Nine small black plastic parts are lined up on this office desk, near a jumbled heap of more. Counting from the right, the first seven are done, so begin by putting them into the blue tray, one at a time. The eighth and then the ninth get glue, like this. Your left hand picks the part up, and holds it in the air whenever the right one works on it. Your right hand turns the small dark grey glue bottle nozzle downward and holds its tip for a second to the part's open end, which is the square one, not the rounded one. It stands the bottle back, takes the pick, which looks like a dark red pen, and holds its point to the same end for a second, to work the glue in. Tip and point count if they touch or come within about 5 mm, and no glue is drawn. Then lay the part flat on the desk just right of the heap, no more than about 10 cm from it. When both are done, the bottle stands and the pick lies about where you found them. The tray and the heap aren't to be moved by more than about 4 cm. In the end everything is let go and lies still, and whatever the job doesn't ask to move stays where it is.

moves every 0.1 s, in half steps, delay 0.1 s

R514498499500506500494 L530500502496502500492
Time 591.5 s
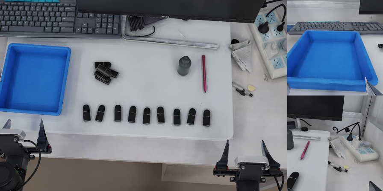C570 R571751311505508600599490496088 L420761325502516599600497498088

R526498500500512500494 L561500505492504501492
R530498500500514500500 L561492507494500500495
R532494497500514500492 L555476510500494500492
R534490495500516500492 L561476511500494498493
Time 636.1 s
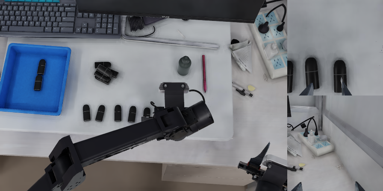C570 R594750307540511591591488461058 L522769331501587549600499498032

L513504491
L513504493
L513504491
L511504491
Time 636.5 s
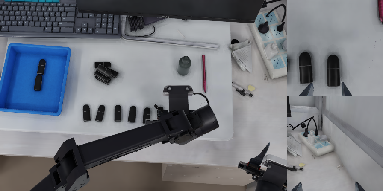C570 R594750307540511591591488461058 L525768329501587549600499498032

L511506491
L508508495
L502508498
L500506502
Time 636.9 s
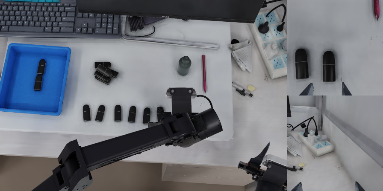C570 R594750307540511591591488461058 L527768328501587549600500498032

L500506502
L500506502
L502506502
L502506502
L500506502
L500508502
L502508502
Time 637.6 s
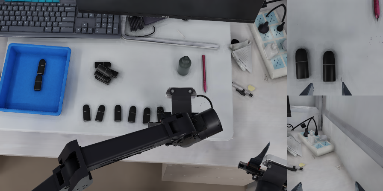C570 R594750307540511591591488461058 L527768328501587549600500498032

L500508502
L500508502
L500508502
L501530512
L500552524
L501564534
L503568534
L504552522
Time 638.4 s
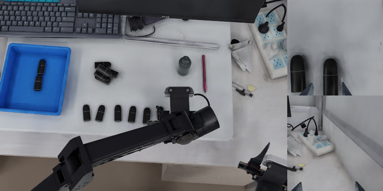C570 R594750307540511591591488461058 L526775332500587550600500500032

L507536511
L508518503
L506510502
L504510500
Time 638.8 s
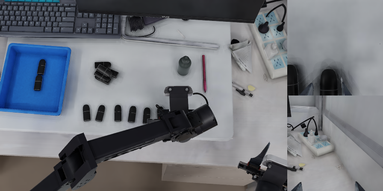C570 R594750307540511591591488461058 L526780334500586550600500500032

L502510500
L502510500
L502510500
L502510500
L502510500496502500477
L504510500496502500477
L504510500496502500486
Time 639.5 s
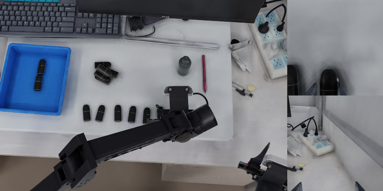C570 R594750307540511591591488461057 L526780334500587550600500500022

L502510500496502500491
L502510500496502500491
L502510500496502500491
L472472502
L440432505
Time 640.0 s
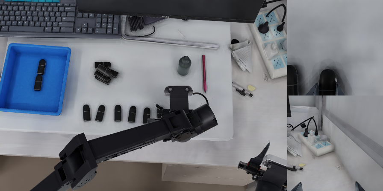C570 R594750307540511591591488461057 L525780334500587550600500499020

L452440506
L482472505
L502510496
L503514494
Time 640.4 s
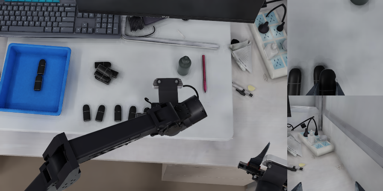C570 R594750307540511591591488461057 L518770335501587550600499500020

L504512496
L504510498
L504510498
L504510498
L504510498
L504510498
L504510498
L504510498
L504510498
L504510498
L476500500
L448490502
L430476508498504500490
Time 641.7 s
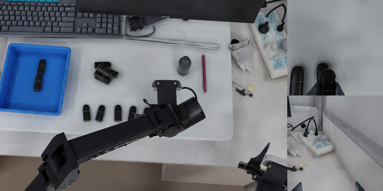C570 R594750307540511591591488461057 L515771334499588548600502499020

L453472512
L455478510
L446482504
L433476510
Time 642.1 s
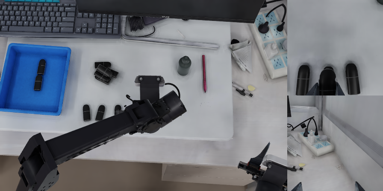C570 R594750307540511591591488461057 L503766335499588548600502498020

L453478510
L452488508
L442496505500504496490
L429494510
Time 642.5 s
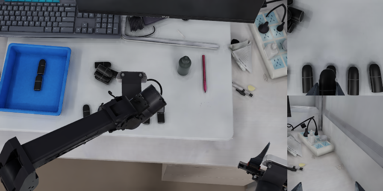C570 R594750307540511591591488461057 L492763336500588548600501498020

L451492510
L452498508500506498490
L442504507500506498490
L429502512
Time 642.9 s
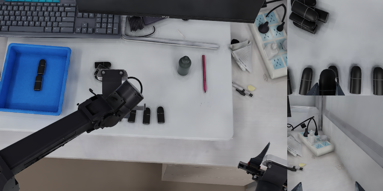C570 R594750307540511591591488461057 L479762338500588548600501497020

L453500512
L455500510
L445504509
L429502510500504498490
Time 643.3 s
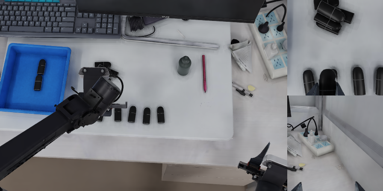C570 R594750307540511591591488461057 L467762339501588548600501497020

L453500510
L455500510502506498490
L445502511502506498490
L429502512
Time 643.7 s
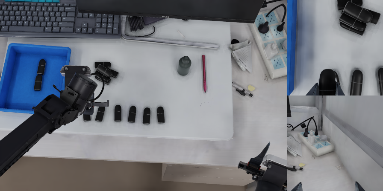C570 R594750307540511591591488461057 L455762340501587548600501496020

L453500510
L454502508500506498490
L445502511500506498490
L429502512
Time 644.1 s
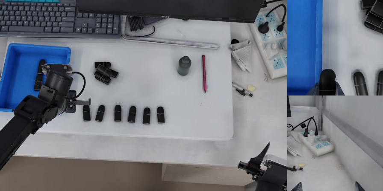C570 R594750307540511591591488461057 L443763341501588548600501496020

L453502510502506498490
L455502510502508498490
L445502513502508496490
L429500514502506498490
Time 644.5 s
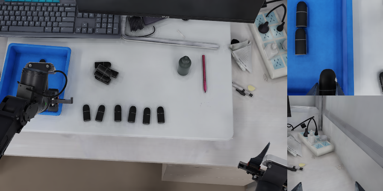C570 R594750307540511591591488461057 L431763342501588548600501495020

L453500512502506498490
L455506514504506498490
L447512516504506496490
L431518518502506498490
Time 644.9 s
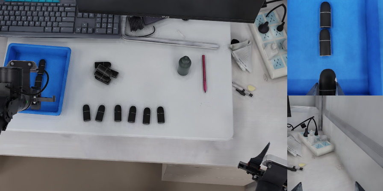C570 R594750307540511591591488461057 L419764344502588548600501495020

L453514516502506498490
L480536522502506498505
L496558528504506498500
L500554524504504496500
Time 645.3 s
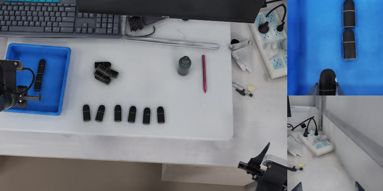C570 R594750307540511591591488461057 L410769346502588547600501494020

L502536524506504498506
L504526524506504498500
L505524518
L505514514
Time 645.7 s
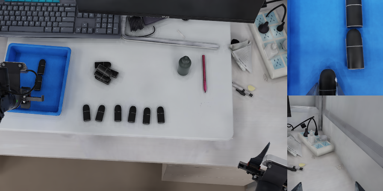C570 R594750307540511591591488461057 L410777348502588548600501493020

L505506510504502498514
L505502508502502498510
L504502506502502496505
L504500506
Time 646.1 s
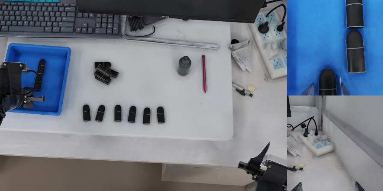C570 R594750307540511591591488461057 L410778349502588548600501493030

L504500506
L504500506
L509456489
L514410473
L550394472502500498500
L584414473496498496500
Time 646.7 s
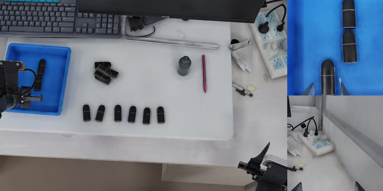C570 R594750307540511591591488461057 L412768346502587549600502493029

L594458476492496495500
L581484483494492497500
L573498488496492498500
L554496496498494498500
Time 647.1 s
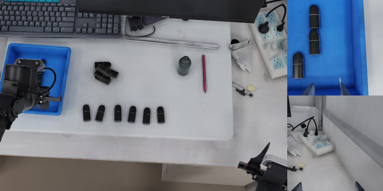C570 R594750307540511591591488461057 L429759342503589546600501492029

L554500496498494498500
L564504495498494498500
L578506494498494496500
L554504498498494496500
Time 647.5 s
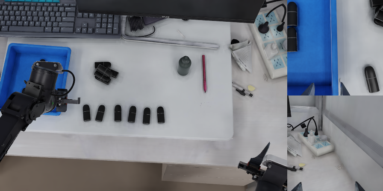C570 R594750307540511591591488461057 L441760340502589545600501494029

L552504498498492498500
L562504497498494500500
L578506494498494498500
L556504495498494498500
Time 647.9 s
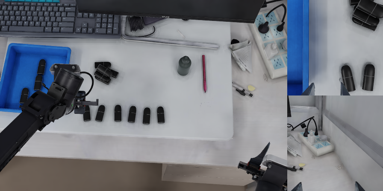C570 R594750307540511591591488461057 L452760339501590544600501495029

L554504496498494498500
L562504495498494498500
L578506492496494498500
L556506495498494498500
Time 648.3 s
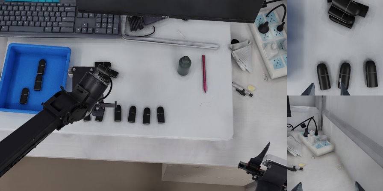C570 R594750307540511591591488461057 L464761337501591542600500497029

L554506496498494500500
L562506495498494500500
L578508492496494498500
L554506494496494498500
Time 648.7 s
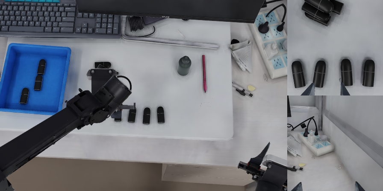C570 R594750307540511591591488461057 L477762335500591541600500499029

L552506494
L562506493498494500500
L577508490
L553508492
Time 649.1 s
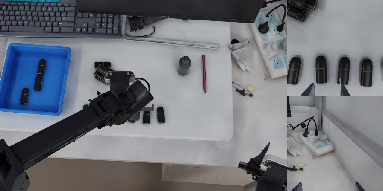C570 R594750307540511591591488461057 L489763334500592540600499501029

L552506494496494502500
L560506495496494502500
L569510490
L551510490496496500500
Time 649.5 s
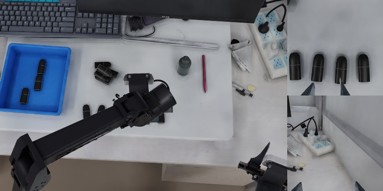C570 R594750307540511591591488461057 L501764332499592538600500502029

L540510495
L534510497
L532512497
L526510498498498502500
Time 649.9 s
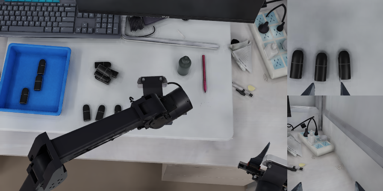C570 R594750307540511591591488461057 L509765331499593537600500503029

L520508498
L516508499
L514508499
L514508501498498500500
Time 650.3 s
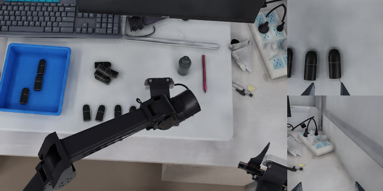C570 R594750307540511591591488461057 L513766330499593536600500504029

L510506501
L504508500
L502512500
L502512500
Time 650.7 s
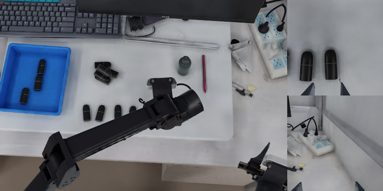C570 R594750307540511591591488461057 L514767330498593536600500504029

L502510500
L502508500
L504506500
L504504502
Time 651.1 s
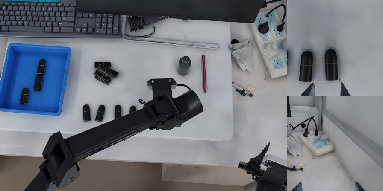C570 R594750307540511591591488461057 L514768330498593536600501505029

L502504502
L502504500
L502504500
L502504500
L502504500
L504504500
L504504500
L502504500
L503526510500498500506
L503550518500498500506
L502564524500498500507
L502566528
L504546520
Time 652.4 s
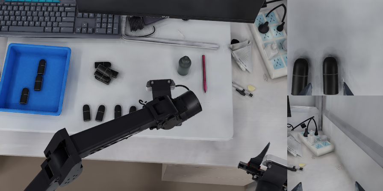C570 R594750307540511591591488461057 L514776333497593536600501506037

L505532512
L504512504
L502504502
hold
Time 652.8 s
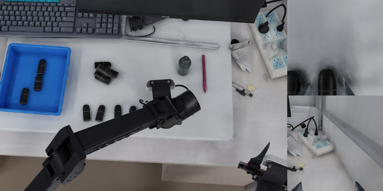C570 R594750307540511591591488461057 L515780335497593536600500506038

hold
hold
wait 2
L502502500498500500472
L502502500500500500472
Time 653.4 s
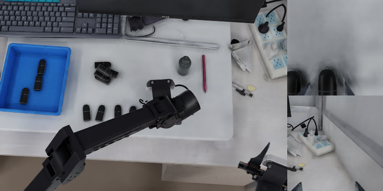C570 R594750307540511591591488461057 L514780335497593536600500506033

L500502500500500500482
L500500500500500500491
L500500500500500500491
L500500500500500500491
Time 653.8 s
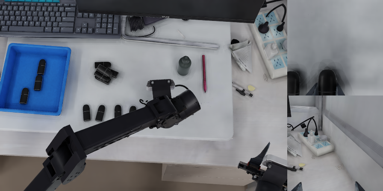C570 R594750307540511591591488461057 L515781335497593536600500506020

L468462501
L438426503500502500490
L450434504
L480466504
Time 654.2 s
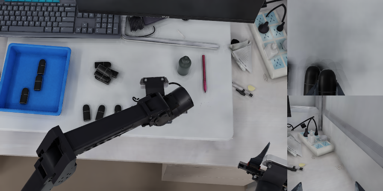C570 R594750307540511591591488461057 L508773335498593536600500506020

L498500494
L500502494
hold
hold
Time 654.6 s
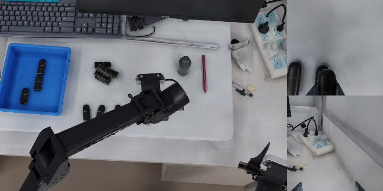C570 R594750307540511591591488461057 L507771335498593536600500505020

hold
L472490502500502500490
L444480503
L434470507502502498490
L437464513504504496490
L437468509502504496490
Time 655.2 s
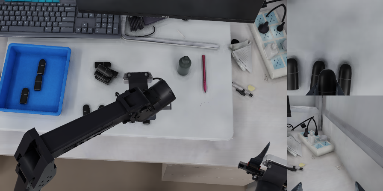C570 R594750307540511591591488461057 L497768335497594535600501504020

L438472507
L434474507502504498490
L432478508502506498490
L434480507
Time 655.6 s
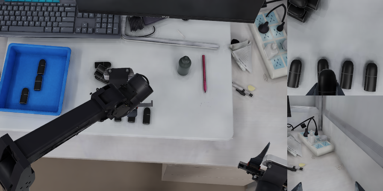C570 R594750307540511591591488461057 L484764336498594535600501502020

L437486509
L432494508502504498490
L434496507502506498490
L433496510504506498490
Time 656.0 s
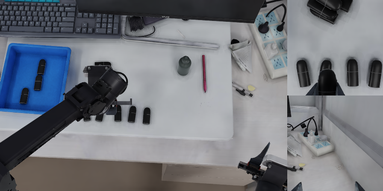C570 R594750307540511591591488461057 L470763337499594535600501501020

L433496510504506498490
L437498509
L437498509
L433498510502506498490
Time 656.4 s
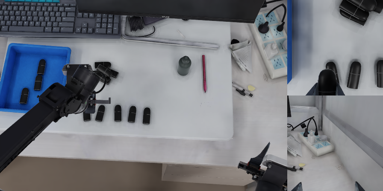C570 R594750307540511591591488461057 L457763338500594535600501499020

L435498509504506498490
L435498509504506498490
L435498509504506498490
L437498509504506500490
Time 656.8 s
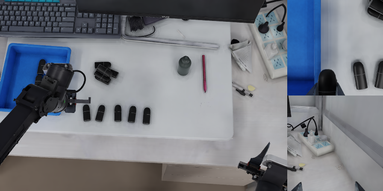C570 R594750307540511591591488461057 L443763338501594535600500497020

L437498509502506500490
L433500510502506498490
L435500509504506498490
L439506511504506500490
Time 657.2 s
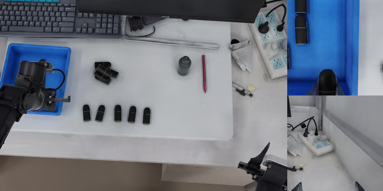C570 R594750307540511591591488461057 L429764339501594535600500496020

L441512513504508500490
L457534520504506500504
L478554526
L496558528504504498506
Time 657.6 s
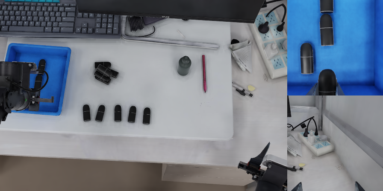C570 R594750307540511591591488461057 L419768341501594535600501493020

L500548528
L502532524
L503522518
L503508512504500498514
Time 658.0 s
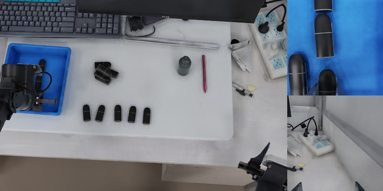C570 R594750307540511591591488461057 L419777344502594535600501492020

L501502508502500498509
L501498508502500498505
L502498506
L503496508
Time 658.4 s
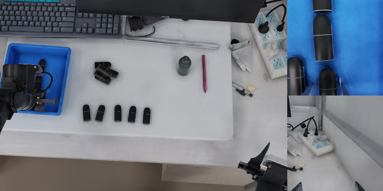C570 R594750307540511591591488461057 L419779344502594535600501492029

L501496508
L505452490
L510408473
L544394470506498498500
L576412472
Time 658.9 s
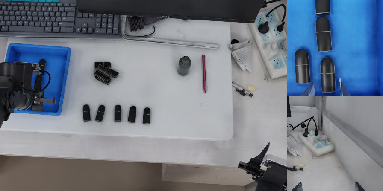C570 R594750307540511591591488461057 L421768342502593537600501491029

L586452477502498498500
L575476484504494498500
L559490489504494498500
L562494493506494498500
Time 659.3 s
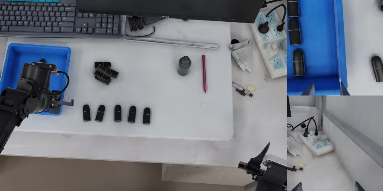C570 R594750307540511591591488461057 L436760338504593538599500489029

L568498494506494500500
L562500497506494500500
L562502501506494498500
L568500500508494497500
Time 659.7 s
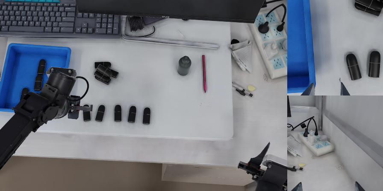C570 R594750307540511591591488461057 L448761335504592538599501489029

L566500501508494497500
L564500499508494497500
L568500500508494497500
L564500501508494497500
